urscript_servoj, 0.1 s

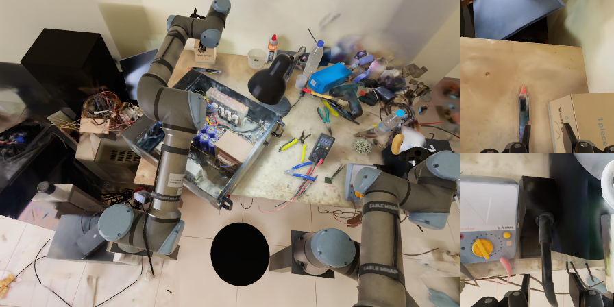R joints -108 -56 -138 -62 77 -21, 232 -624 193, 17 -29 -94, 0 -96 29, 42. L joints -97 -150 -29 -77 115 -95, 906 227 167, 26 40 -88, 96 -3 27, 36. Camera -131 -17 1011, 47 3 -88, 11 -99 2
servoj([-1.8770, -0.9705, -2.4109, -1.0767, 1.3484, -0.3617]) # right
rq_move(132) # right
servoj([-1.6843, -2.6172, -0.5126, -1.3460, 2.0041, -1.6594]) # left
rq_move(151) # left

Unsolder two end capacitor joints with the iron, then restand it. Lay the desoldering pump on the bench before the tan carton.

servoj([-1.8756, -0.9694, -2.4074, -1.0783, 1.3473, -0.3601]) # right
rq_move(134) # right
servoj([-1.6855, -2.6130, -0.5135, -1.3429, 2.0041, -1.6606]) # left
rq_move(150) # left
